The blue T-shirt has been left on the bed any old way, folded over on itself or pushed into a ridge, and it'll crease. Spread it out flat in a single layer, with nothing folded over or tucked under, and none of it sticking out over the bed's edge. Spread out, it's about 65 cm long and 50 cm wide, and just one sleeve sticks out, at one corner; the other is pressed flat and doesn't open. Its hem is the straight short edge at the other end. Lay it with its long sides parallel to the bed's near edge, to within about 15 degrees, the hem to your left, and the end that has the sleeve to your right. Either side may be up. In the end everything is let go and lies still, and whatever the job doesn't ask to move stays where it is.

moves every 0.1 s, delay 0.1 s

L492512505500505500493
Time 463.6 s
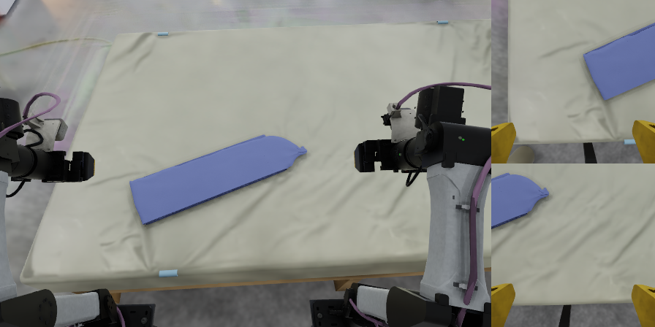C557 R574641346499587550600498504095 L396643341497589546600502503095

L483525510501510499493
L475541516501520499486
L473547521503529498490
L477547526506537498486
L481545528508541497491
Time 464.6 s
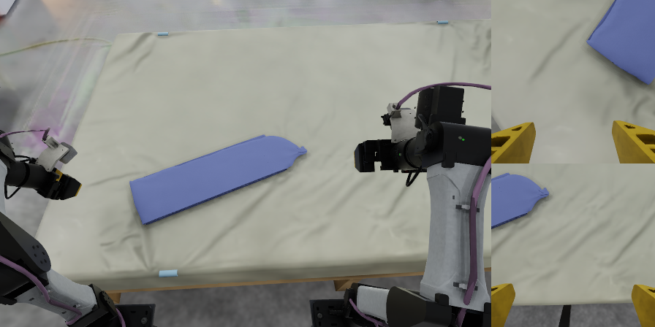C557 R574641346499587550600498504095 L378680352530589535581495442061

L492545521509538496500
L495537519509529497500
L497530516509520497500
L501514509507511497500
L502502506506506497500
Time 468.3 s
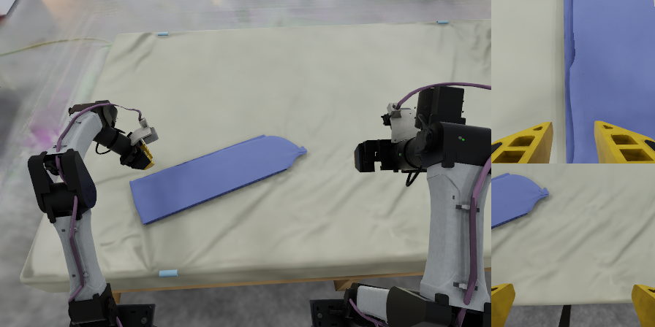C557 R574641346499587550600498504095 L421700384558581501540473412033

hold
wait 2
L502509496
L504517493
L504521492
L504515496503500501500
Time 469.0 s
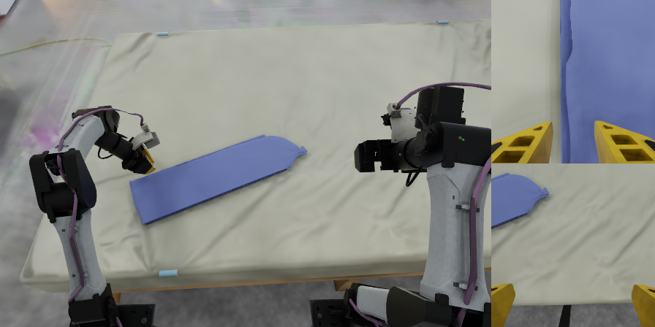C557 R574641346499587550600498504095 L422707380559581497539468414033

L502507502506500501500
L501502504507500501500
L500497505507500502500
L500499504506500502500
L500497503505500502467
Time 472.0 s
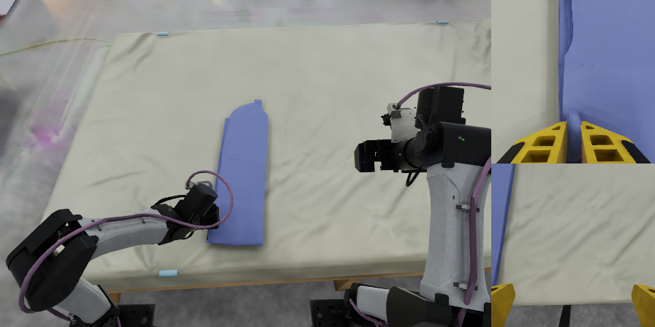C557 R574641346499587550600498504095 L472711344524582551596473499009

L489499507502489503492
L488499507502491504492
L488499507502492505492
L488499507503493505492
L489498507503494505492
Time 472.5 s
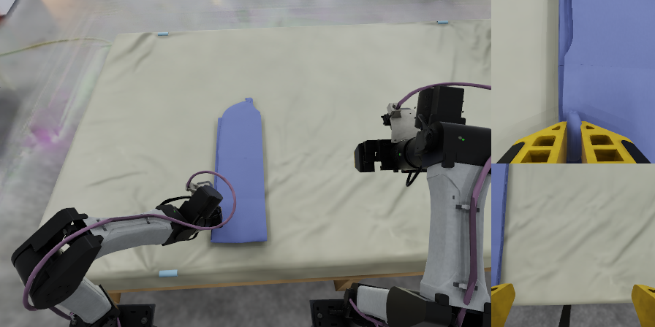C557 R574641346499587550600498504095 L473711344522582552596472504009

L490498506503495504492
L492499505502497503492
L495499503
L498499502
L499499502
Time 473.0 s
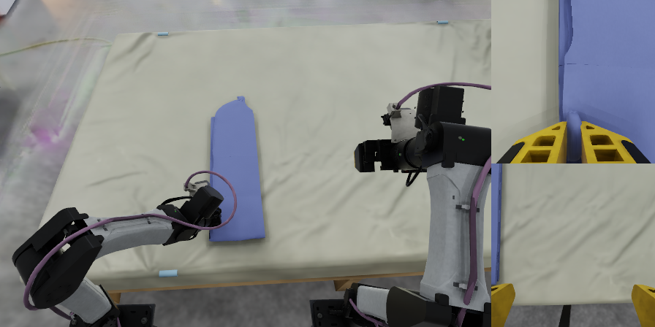C557 R574641346499587550600498504095 L470711345517582555597476507009

hold
hold
hold
hold
hold
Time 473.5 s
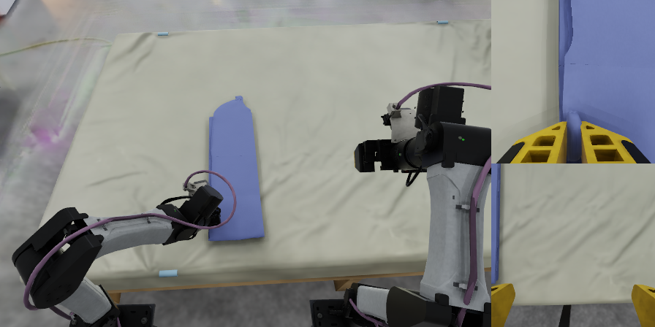C557 R574641346499587550600498504095 L470711345516582555597476508009

L502499500
L502499500
L502499500
R484505503 L502498500500500499522
R467510506 L502497500500500499522
R446516509501500499490 L501494500500500499517
R437517511503503499490 L503491500
R435517514506506498487 L494477499499503499500
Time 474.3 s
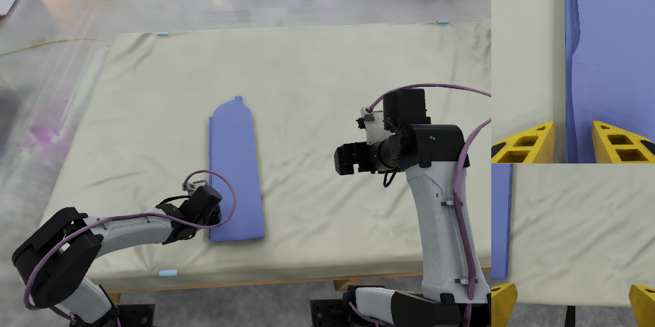C557 R557647348496589546599498513086 L469711345515583554597477508029

R436516517507509499492 L484462499499505499500
R437519522507511499489 L467450497498507498509
R436522524506511498493 L457444496497510498509
R435524523507511498488 L449451493496512498522
R435522522508510498491 L446460489495515499517
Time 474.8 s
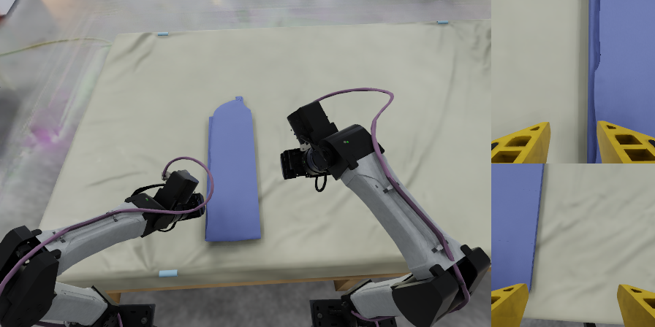C557 R527659353500588547599493514068 L452696347515584552597477509045

R434518523510509499486 L445468485494516500525
R433514524511508500491 L446471485495517500516
R432515524512507500485 L447470487497517499521
R432519523511506499490 L447471488498517498513
R433523522511505497483 L448472488499517497516
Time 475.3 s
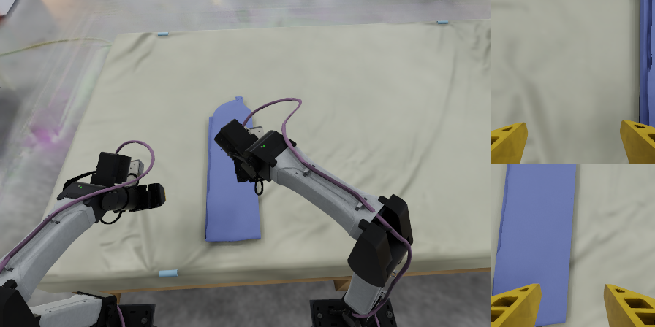C557 R498672359505585552598487512046 L421687345515589543598480508081

R434526522510504497487 L450473489501518497509
R438531520511504496491 L459476491502517497509
R441535519511503495500 L466481494501517497500
R453539516511503494500 L487487497502515497500
R463541515510503494500 L502490499503513497500
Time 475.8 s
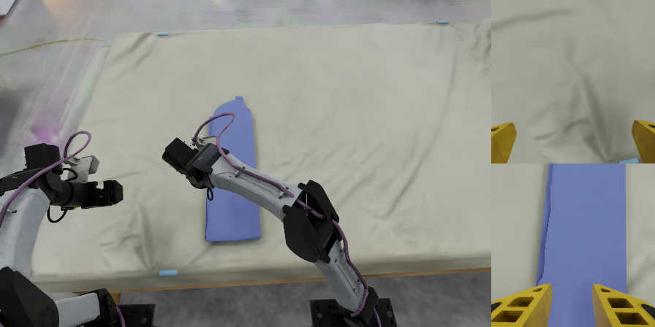C557 R471689366509581559598481511032 L398681342518590539598479503094

R482535511508503495500 L512492501504511497500
R493527510508503497500 L513491503505508497500
R499511508507503499500 L511490505505506497500
R501503506506502499500 L510490506505505497500
R501499505505502499500 L508491505505504498500
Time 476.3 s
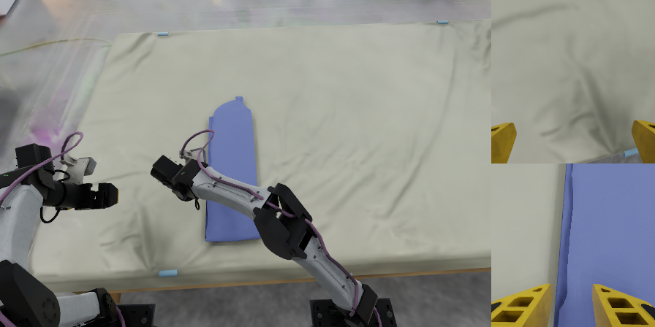C557 R466701368512578562597477510032 L399681341523590537597477496094

R502499503504502498500 L506492505504503499500
R504500502503502497500 L504495503503502500500
R504500502503502497500 L501495502
R503501501502502498500 L499496502
R502502500 L498497502
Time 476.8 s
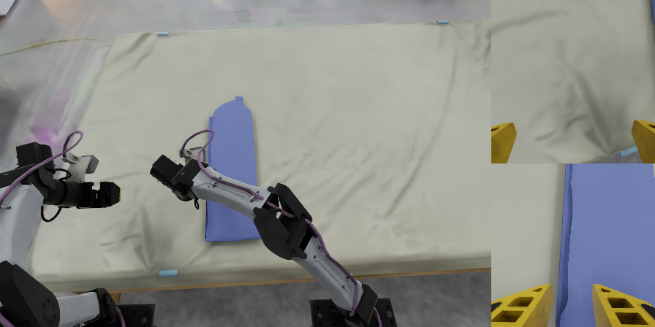C557 R466700369513576564597477508032 L401679342525589539597476493094

R501503499 L498499501
R501503499
hold
hold
hold
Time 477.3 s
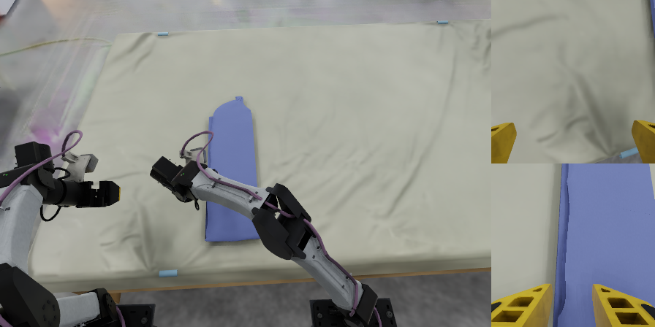C557 R467701369515576564597475507032 L401678342525588540597476492094

hold
R499498500
R499498500
R499498500
R499498500
R499498500
R499498500
R499498500
R499498500
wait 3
R500506502
R500513504500501500500
R500521505
R501528507500502500500
R504531506
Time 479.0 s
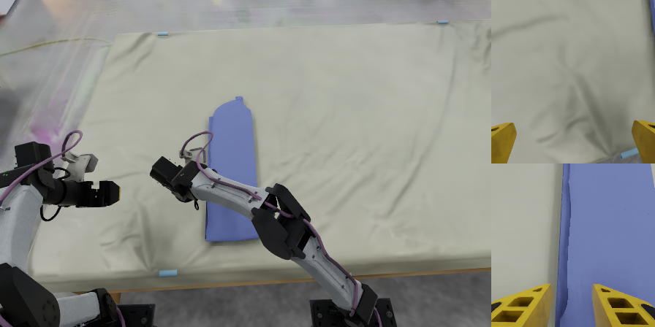C557 R466702370514575564597477507032 L401678342525588540597476492094

R507530504
R507526502
R505522503
R505518503500501499468
R505516502500501499468
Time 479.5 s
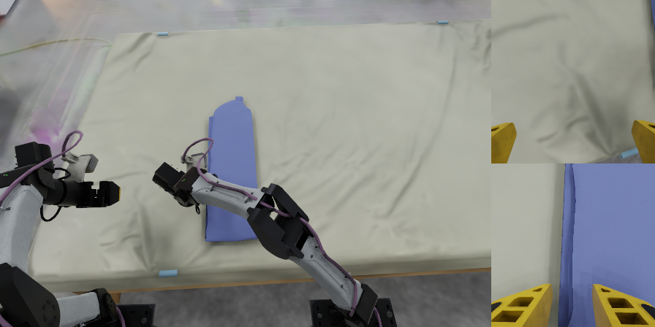C557 R466708369514575564597477507013 L401679342525588540597476492094

R506516502499501498487
R507516502
R507500502499501500500
R508484502499501502500
R515464502498501507500
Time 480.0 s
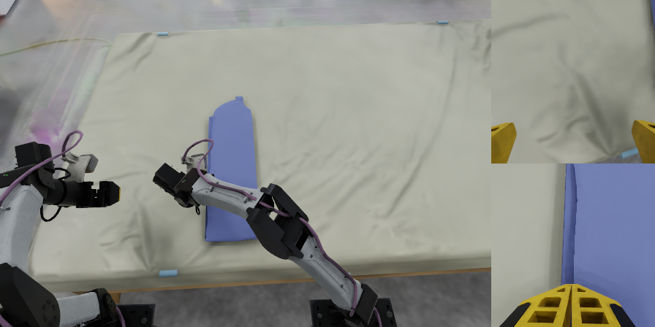C557 R466709370514575565597477507000 L401679342525588540597477492094

R523443503498501511500
R533425504499501515500
R538418507500501518500
R541424505499499518500
R540434504498498518500
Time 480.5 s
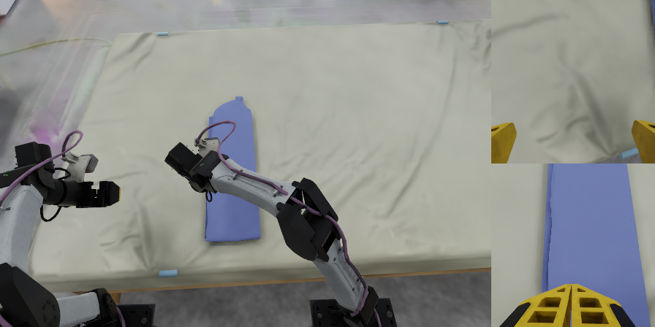C557 R478684371503577564600493503000 L401679342525588540597477492094

R535439502497497518500
R530439500497496518500
R526436498497496519500
R525433496497495519500
R525428497498495522500
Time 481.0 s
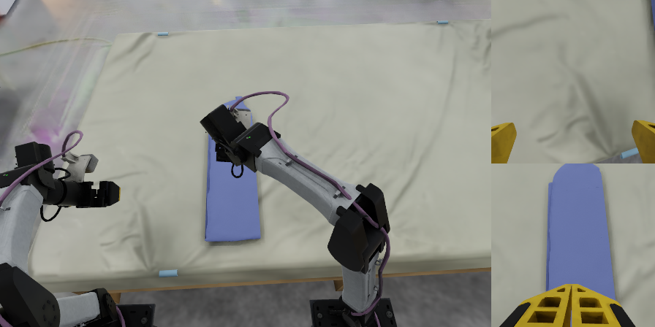C557 R490660373487576563599516501000 L401679342525588540597477492094

R526425496498495524500
R529430495498495525500
R529435494498495527500
R528448492497495525500
R526456492498495524500
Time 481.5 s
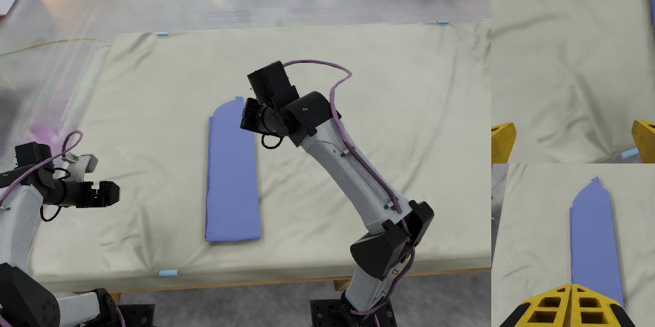C557 R504635375466570563590544500000 L401679342525588540597477492094

R513470492499494517500
R503480491500494512500
R496488492500495507500
R495490494501496505500
R498490495502497504500
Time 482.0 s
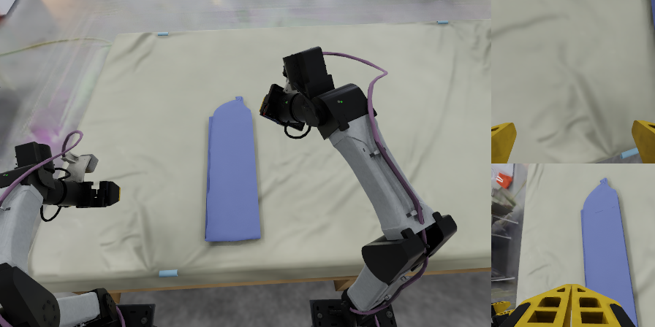C557 R508630374457567561584555499000 L401679342525588540597477492094

R498490496502497504500
R499490497503498503500
R499491498503499503500
R500493500503499502500
R500498502
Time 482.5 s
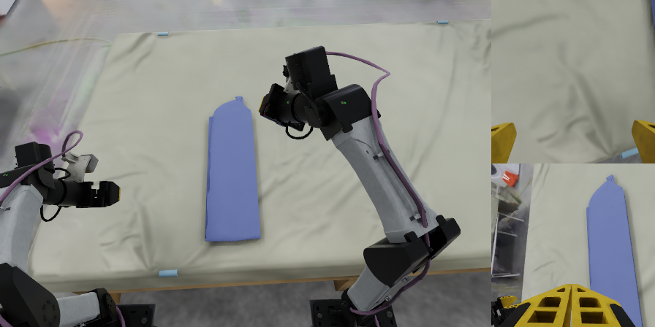C557 R507627372453564561582558503000 L401679342525588540597477492094

R499503503
R499505502
R500504502
R500503502
R500503501
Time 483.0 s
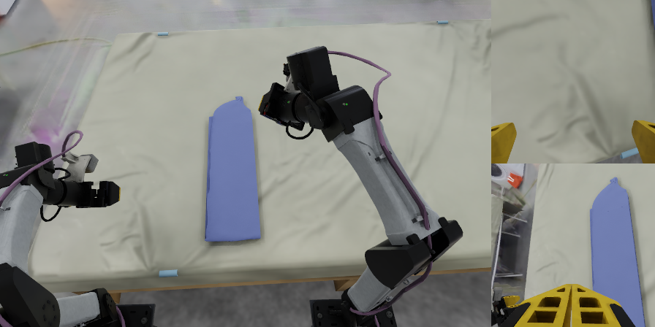C557 R507627373452563561581558504000 L401679342525588540597477492094

R500503501
R500503501
R500502501
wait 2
R490514496499500497514
R480527490499500496507
R469544484499501492506
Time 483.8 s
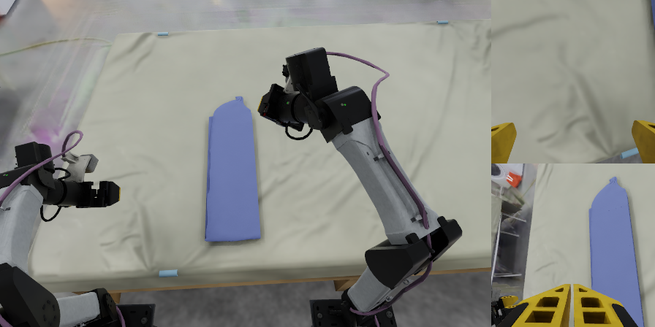C557 R505632372454565560583556503009 L401679342525588540597477492094

R461548478500501490500
R460545479503503488508
R462544483505505486507
R464550487505506483511
R464560489503507479508
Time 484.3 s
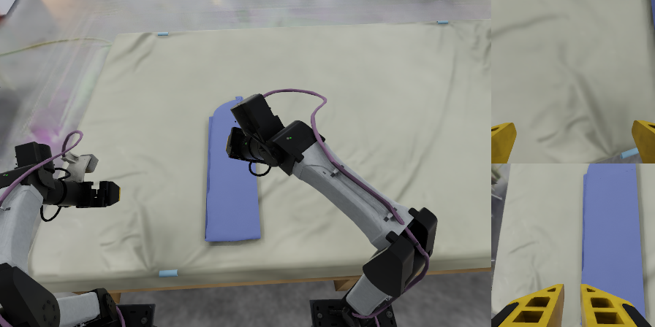C557 R486653360463574556591540508016 L401679342525588540597477492094

R466568490502507473512
R469570488502507470508
R472565488502506467508
R477560488503506466500
R485556491503506466500
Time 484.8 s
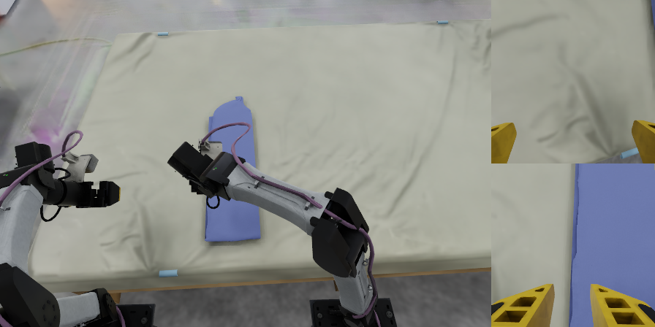C557 R467683354491583555599505509031 L401679342525588540597477492094

R495555491503505466500
R506545494502505472500
R512534496502505478500
R515515498503505486500
R514502500503504491500
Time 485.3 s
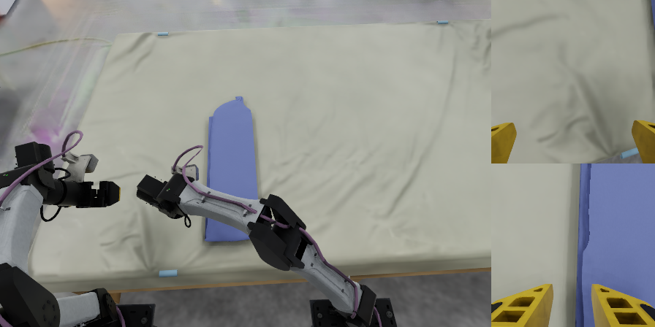C557 R462703352514583554597478508031 L401679342525588540597477492094

R512497499503503494500
R510496499503502494500
R509497499503502495500
R509497498502502495500
R508498498502502495500
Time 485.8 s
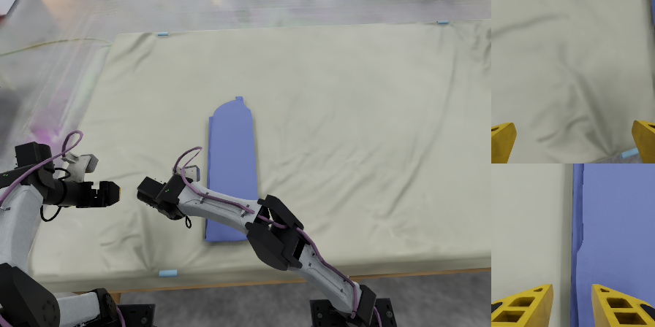C557 R463702352517581555597476506031 L401679342525588540597477492094

R506498498501501496500
R503499499
hold
R500503500
R499503500
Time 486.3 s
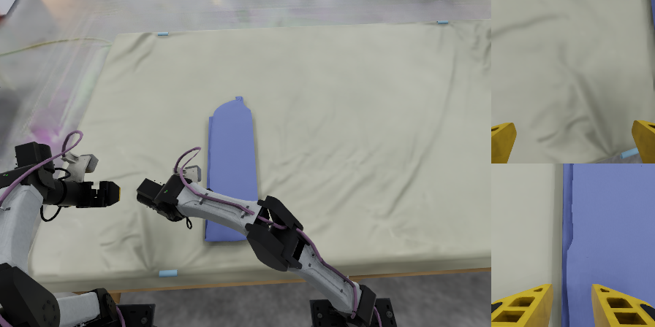C557 R465701352520580556596472505031 L401679342525588540597477492094

R499503500
R499502500
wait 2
R500506500
R501511500
R502518500
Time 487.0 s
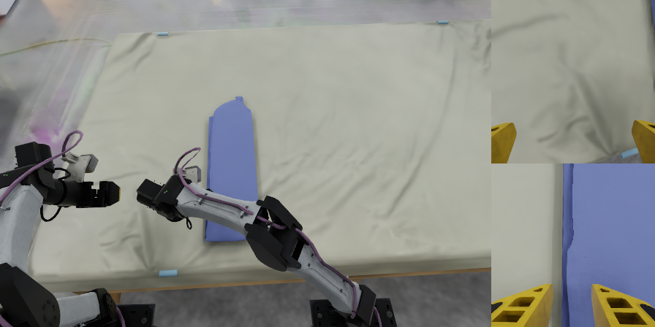C557 R465702352520580556596472505031 L401679342525588540597477492094

R505524500
R504521501
R502516502
R501510503
R501508503
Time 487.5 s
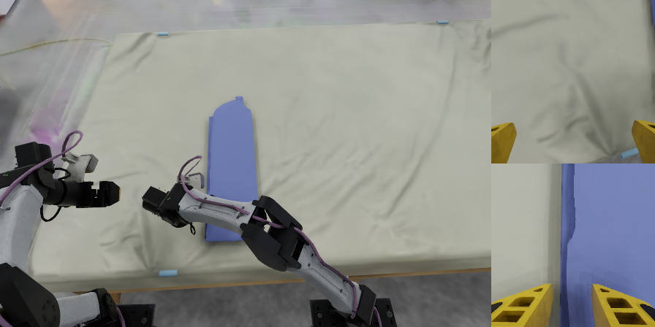C557 R467711351522580556595471505031 L401679342525588540597477492094

R502505503500500502469
R502502503500500502469
R501504501499500503486
R501505499498500502491
R501504498498500502491
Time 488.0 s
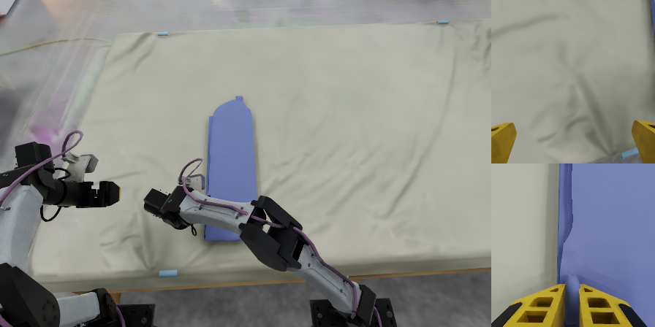C557 R467712352522579557595470504009 L401679342525588540597477492094

R501504499498500502491
R501504499498500502491
R502504499498500502491
R501504499498500502491
R501503498497500502491
R501503498497499502491
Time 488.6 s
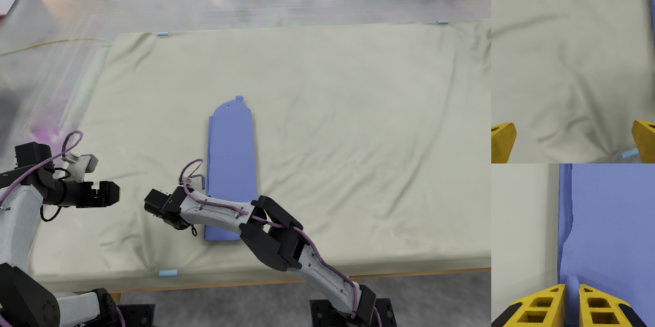C557 R467712352522579558595470504009 L401679342525588540597477492094

R501503498497499502491
R500503498497499501491
R500503498
R500503498497500501491
R500490498497500502491
R500477498497500504491
R506457499497499509491
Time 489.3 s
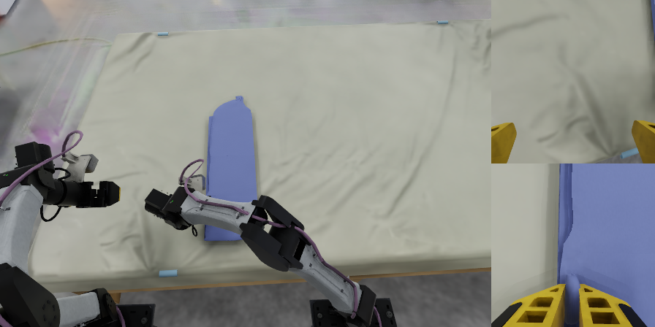C557 R467712352520580557596472505009 L401679342525588540597477492094

R512438499498499512491
R524422501499500516491
R529414505501500518491
R536418506501500518491
R539424507501500517491
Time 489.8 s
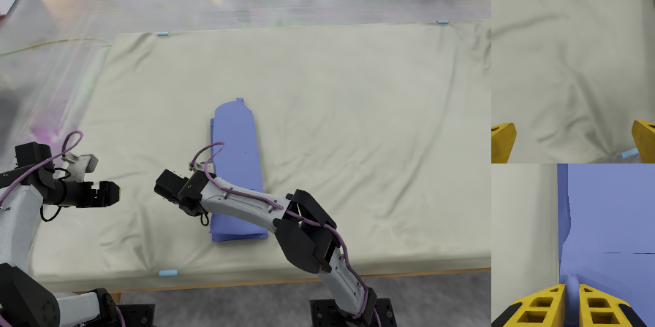C557 R476689351506585553599490506009 L401679342525588540597477492094

R537427506501500517491
R534426505502500517491
R530423503502499518491
R529422501501499517491
R529420501501499518491
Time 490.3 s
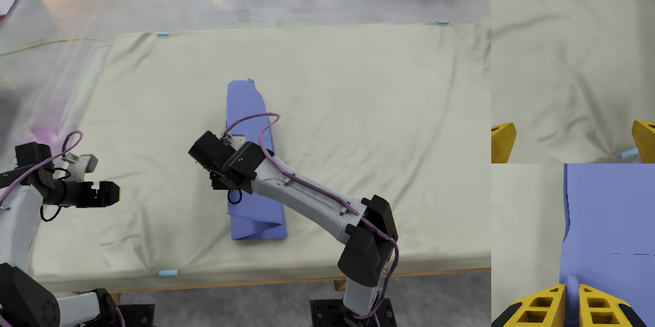C557 R489664352487585552599513504009 L401679342525588540597477492094

R528416501502499521491
R529418499502498524491
R531420497502498527491
R532430497502497526491
R531439496502497524491
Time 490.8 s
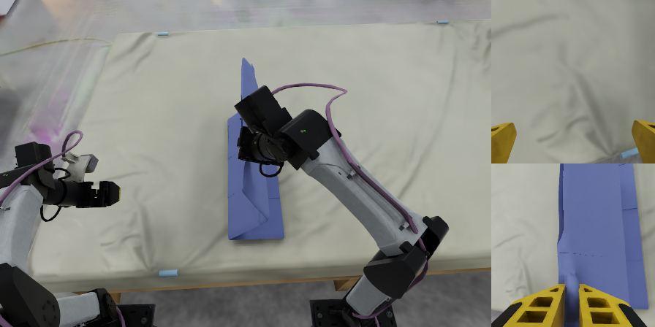C557 R502639355466579552592539500009 L401679342525588540597477492094

R518456495502496517491
R505469494503496511491
R498477494504496507491
R497479495505497505491
R499479497506498504491
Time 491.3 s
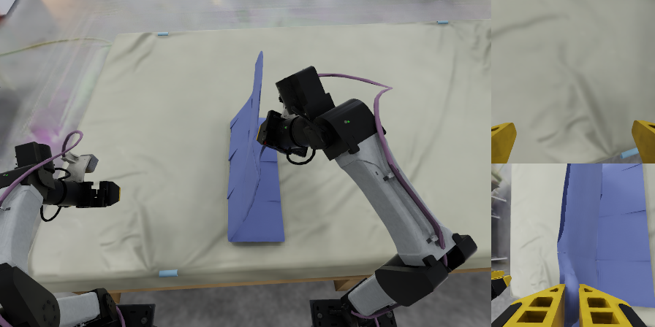C557 R507633355458576549587550499009 L401679342525588540597477492094

R500479497506498504491
R500480498506499503491
R501483498506499503491
R501487500505500502491
R500493501503500501491
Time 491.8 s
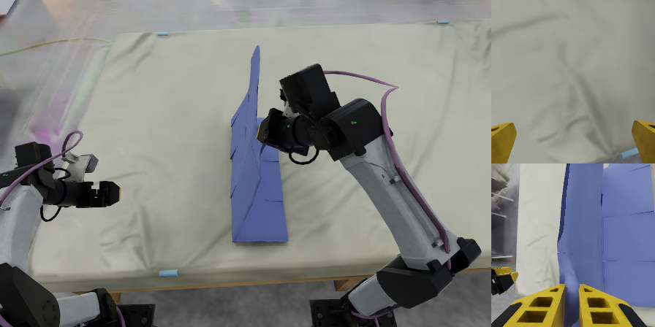C557 R507628353454573551585552502009 L401679342525588540597477492094

R498497504
R498500505
R498501505
R498502504
R498502504
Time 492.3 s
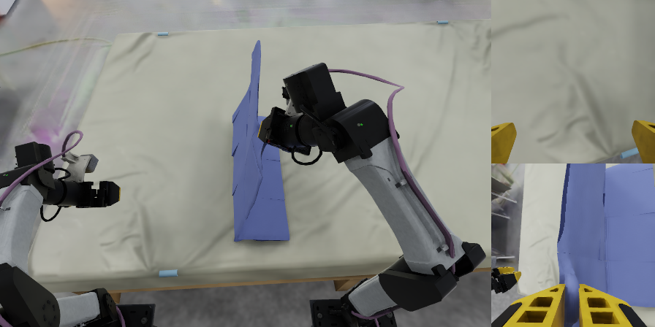C557 R507627353454572552585553503009 L401679342525588540597477492094

R498502504
R498502504
R499502503
hold
hold
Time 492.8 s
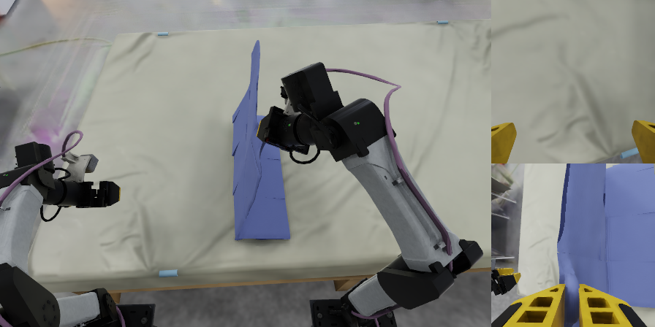C557 R507628354454572552585553503009 L401679342525588540597477492094

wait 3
R498489499500500506491
R496479499500500511491
R493465499500501519491
R489457498499501525491
R488455499498501528491
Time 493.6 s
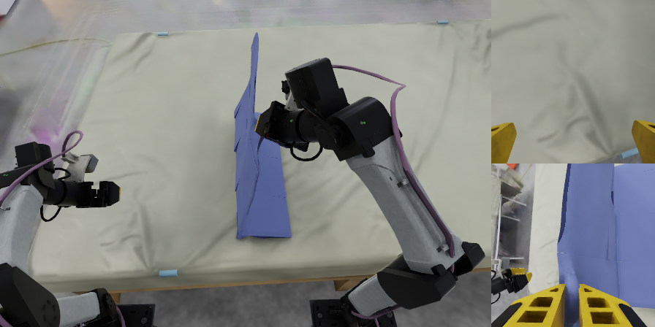C557 R505620354446565553578562504009 L401679342525588540597477492094

R487454498498501530491
R487456497498501531491
R488455496499501532491
R495453494499501533491
R500452495499501533491
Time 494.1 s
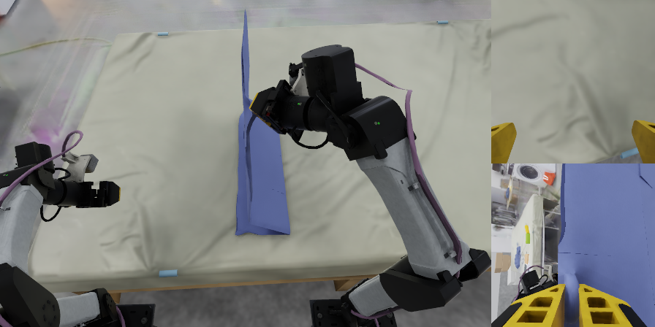C557 R500607355430545556554584500009 L401679342525588540597477492094

R517454497499501532491
R531455498500501531491
R549468498501501521491
R557478495502499512491
R558496492503497503491
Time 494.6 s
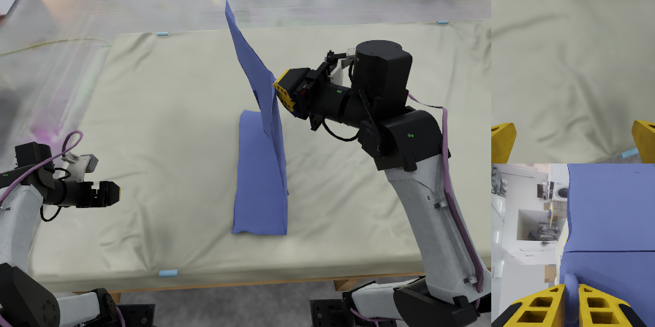C557 R516595358426523563526596496009 L401679342525588540597477492094

R557513491502495497491
R554528489502494489491
R551536488501492484491
R549540488501491479491
R548542489501489477491
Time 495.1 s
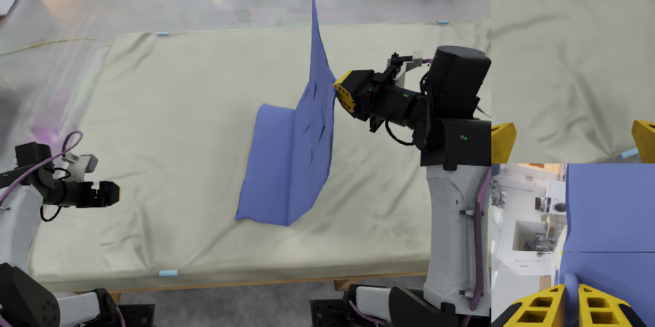C557 R544602359434530568538593496009 L401679342525588540597477492094

R548543490501489475491
R547544488501489474491
R545545486501489475491
R544545486501489477491
R545547488500490478491
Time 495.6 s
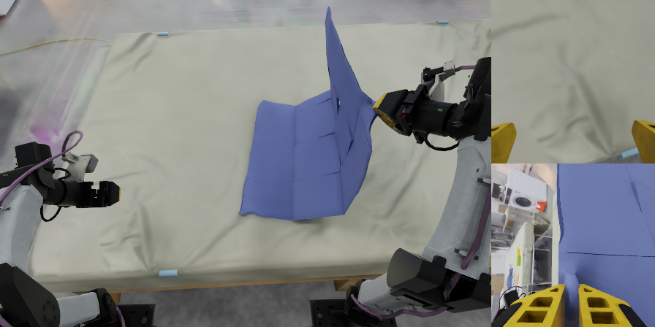C557 R568618360445551566566575497009 L401679342525588540597477492094

R545548491500491480491
R539546493499491484491
R533544494498492488491
R517530494498493495491
R504517493499494500491
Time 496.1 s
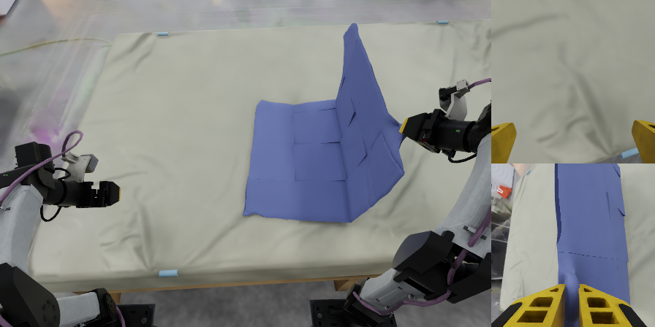C557 R586633359457564563583555500009 L401679342525588540597477492094

R495507493499496503491
R493504494499497505491
R493504494499498506491
R492503494498498507491
R492501494499498507491
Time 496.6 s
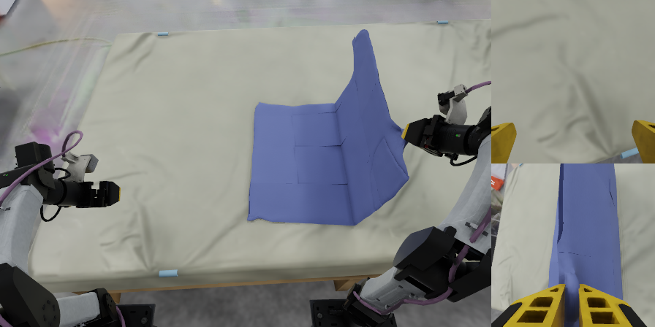C557 R587635359457566562585553502009 L401679342525588540597477492094

R492498494499499506491
R493498495499499505491
R494499496499499504491
R496499497
R498499498
